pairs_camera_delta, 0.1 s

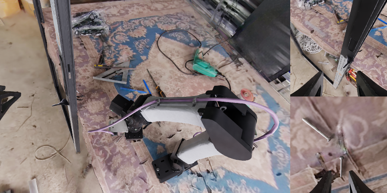R -61 160 660, -20 50 84, -8 -86 50, 20. L -344 -9 371, 16 -34 92, 92 38 -2, 39. Camera 675, 20 -50 -84

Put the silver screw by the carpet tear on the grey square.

R: position x=-1 y=+1 z=+5 rotation rx=+0.0 ry=+0.1 rz=+0.4 grip=+1 | L: position x=+0 y=+0 z=+0 grip=-1
